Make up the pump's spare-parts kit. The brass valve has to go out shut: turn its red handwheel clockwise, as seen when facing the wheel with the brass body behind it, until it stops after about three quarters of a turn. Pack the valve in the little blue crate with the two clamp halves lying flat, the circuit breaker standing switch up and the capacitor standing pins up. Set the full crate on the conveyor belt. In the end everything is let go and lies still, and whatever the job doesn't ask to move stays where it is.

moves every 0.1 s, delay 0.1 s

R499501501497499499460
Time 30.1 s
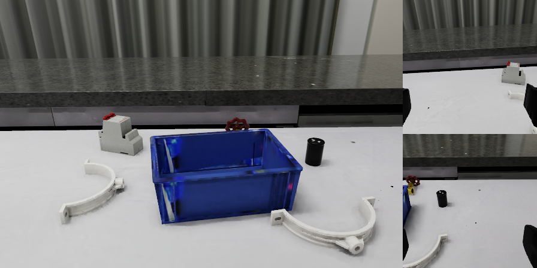C522 R569526305499522598600499501100 L421514303500509600600505500100

R497503501495498499460
R493505503489496497460
R491505504484493495465
R485506506478489492477
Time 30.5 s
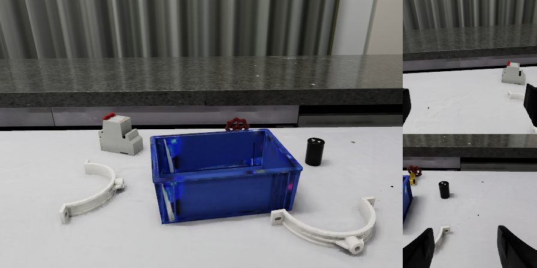C522 R567529305496533594600496506038 L421514303500509600600505500100

R480510508473485491492
R476513509471482488500
R474515510470480486500
R473518510471478485500
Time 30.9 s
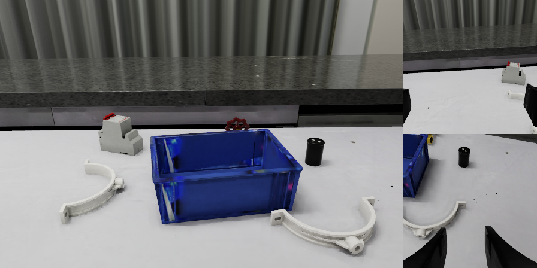C522 R561532307486558580597491524030 L421514303500509600600505500100

R472520510471477485500
R470521509473475484500
R469522508473474484500
R466524508474472484500
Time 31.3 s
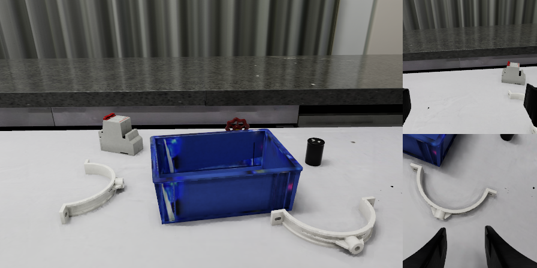C522 R550538312480584550582487555030 L421514303500509600600505500100

R466525507474470484500
R466525505475470486500
R468523502477471487500
R476517497481477490500
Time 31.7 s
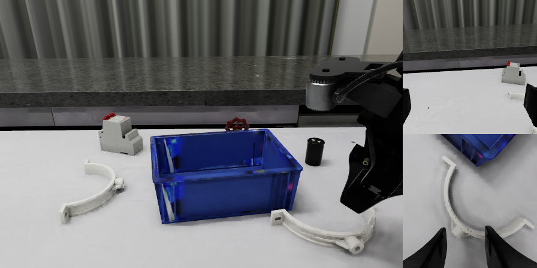C522 R539547318483595524561491579030 L421514303500509600600505500100

R483511493485482493500
R493503489489490496500
R500497486492495497500
R504494484494497498500
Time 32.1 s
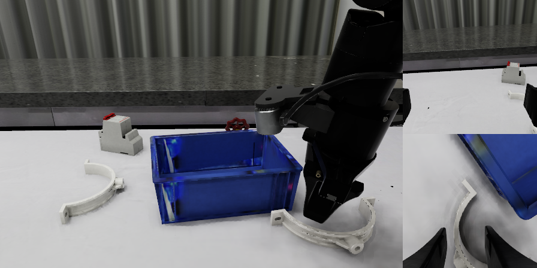C522 R532552321486598511545497589030 L421514303500509600600505500100

R505493483494498498500
R505493483494498498500
R505492483494499498500
R505493485495499499500
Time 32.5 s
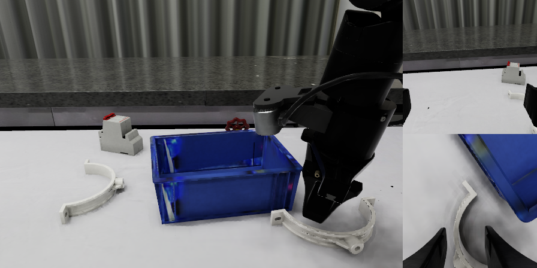C522 R532552321486599510545497589030 L421514303500509600600505500100

R504494489496499499500
R502496492
R501499495
R501499498
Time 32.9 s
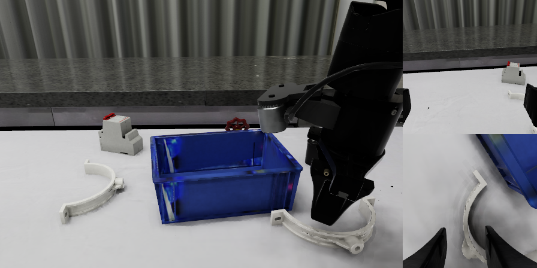C522 R533550318487599506544500590030 L421514303500509600600505500100

hold
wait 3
R500508500
R500516500
R500521500
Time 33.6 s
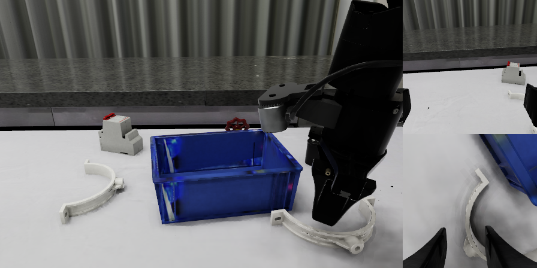C522 R533551317487599506543500590030 L421514303500509600600505500100

R500526500
R499525500
R499523501
R500517500
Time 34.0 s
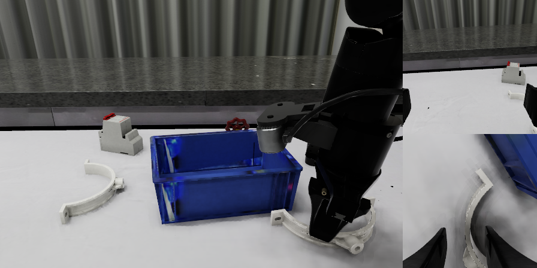C522 R533556318487599506544501590030 L421514303500509600600505500100

R501511499
R501507499
R501506499
R502506499
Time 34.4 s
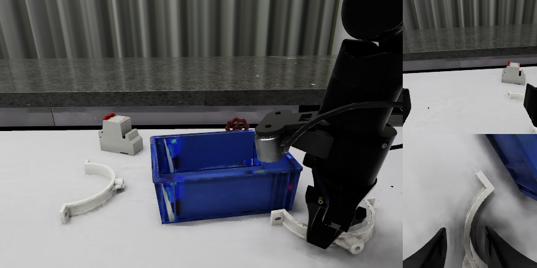C522 R533558318487599506544501590030 L421514303500509600600505500100

R502506499
R501505499500500500470
R501504499500500500470
R500502500500500500485
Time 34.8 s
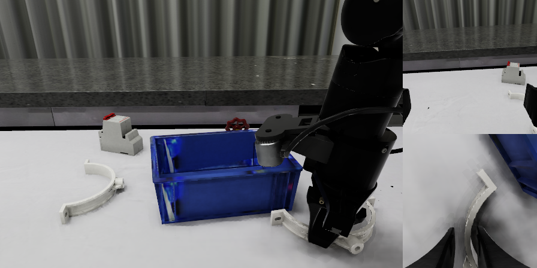C522 R533559318487599506544501590006 L421514303500509600600505500100

R500501499500500500495
R500501499500500500495
R501501500500500500495
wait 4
R500493498
R499486497
R498469494
R498453493
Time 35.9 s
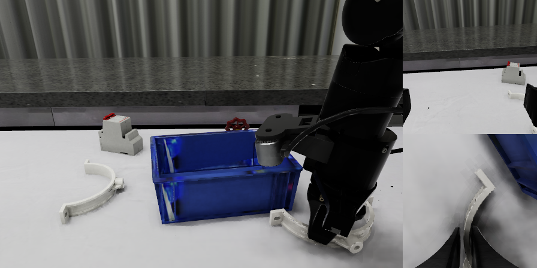C522 R533558317486599506543501590006 L421514303500509600600505500100

R493435495499503500495
R489425497499505500495
R472435511498516502495
R457450523496526504495
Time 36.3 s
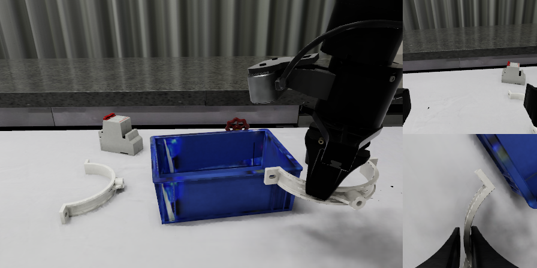C522 R528538316485599505548503588006 L421514303500509600600505500100

R445467534495535506495
R441478540495539507495
R439482541495541509495
R439481542496541510495
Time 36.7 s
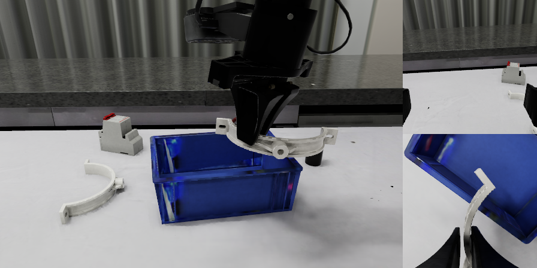C522 R510532327482598505574510567006 L421514303500509600600505500100

R444484539497538511495
R450487535497535511495
R466493524499524508495
R480497515500515506495
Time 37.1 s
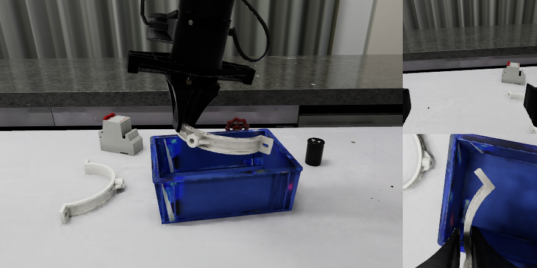C522 R491535340478597508594519528006 L421514303500509600600505500100

R490491507502507504495
R494482507504504505495
R495477506505503505495
R495475505505502505495
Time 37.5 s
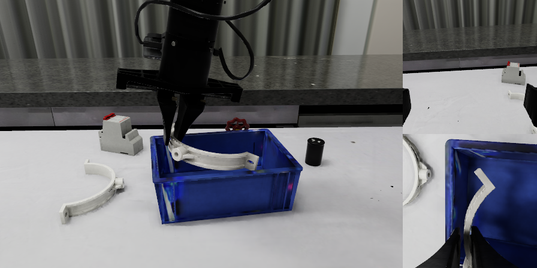C522 R489539341479597507595519524006 L421514303500509600600505500100

R496475505505502505495
R496475505505501505495
R496477505504501504495
R497481504504501503495
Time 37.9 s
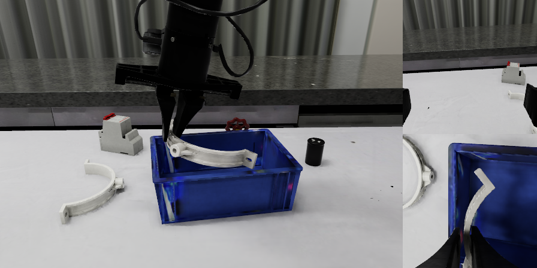C522 R488536341476597509595521524006 L421514303500509600600505500100

R499489502
R501497500
hold
R501502500
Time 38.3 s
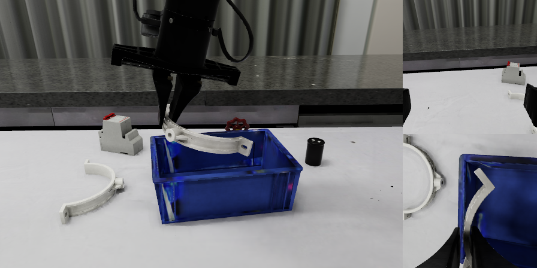C522 R488533342475596512595522523006 L421514303500509600600505500100

R501502500
R501502500
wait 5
R501510500
R501519500502501500495
R500531501
R498537502
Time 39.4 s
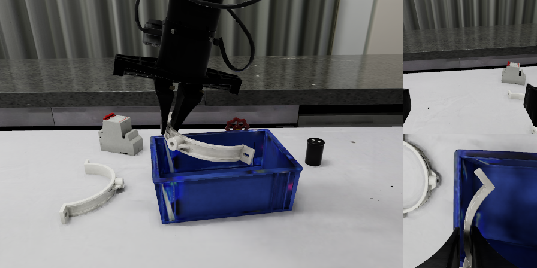C522 R488537341475596511595522522006 L421514303500509600600505500100

R498534504
R498532503
R498528503
R498524502
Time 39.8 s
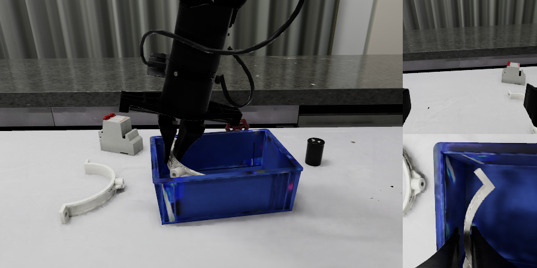C522 R489548341475596513595522521006 L421514303500509600600505500100

R498516502
R498509501
R498505501
R498503500
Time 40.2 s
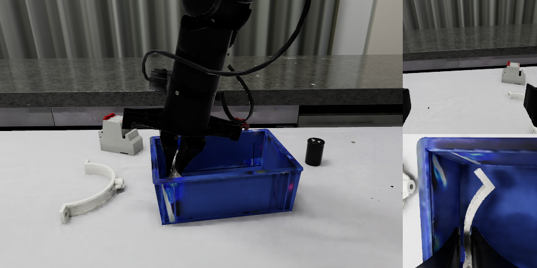C522 R489552342475596514595522521006 L421514303500509600600505500100

R498503500
R498503500
R498503500500499500514
R499502500500499500506
hold
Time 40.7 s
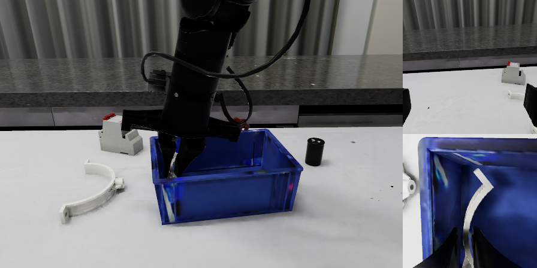C522 R489553342475596514595521523012 L421514303500509600600505500100

hold
hold
hold
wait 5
R500493500 L502502501497501500460
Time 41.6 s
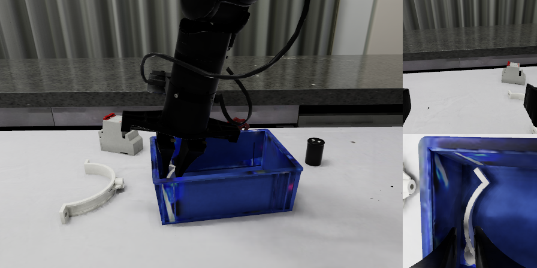C522 R488553342475596514595521523012 L421514303500509600600505500100

R500485500 L503503503494502500460
R510471506500503499500 L509508507485505501460
R520460512501505498500 L515509511478508502464
R539457525502510497500 L521505516472510504477
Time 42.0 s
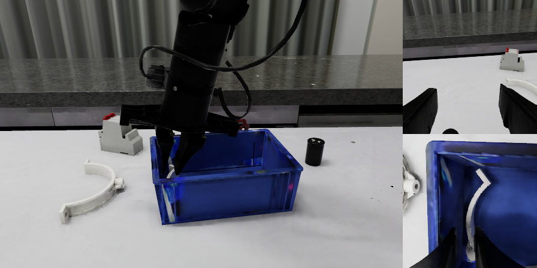C522 R489548343475596513595522522012 L423521304503526597600506495039

R555459536504515497500 L524502520470512505491
R566469543505518496500 L528504524468513506500
R570476545506519495500 L530508526468513507500
R571480545506519494500 L533511529468514508500
